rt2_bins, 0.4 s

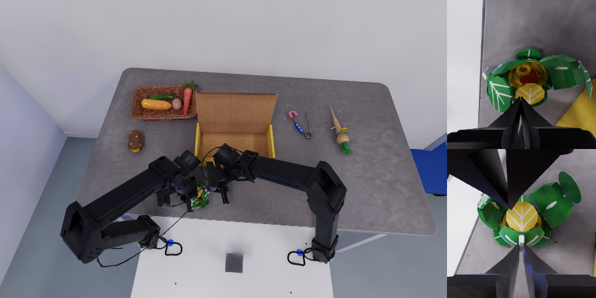R 185 104 63, -16 55 -82, 96 27 -1, 6. L 156 154 85, 8 -26 -96, 97 26 1, 0. Camera -160 45 957, 50 2 -86, 7 -100 2

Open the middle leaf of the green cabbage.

0 128 128 128 128 128 128 255 97 135 127 128 128 128 255
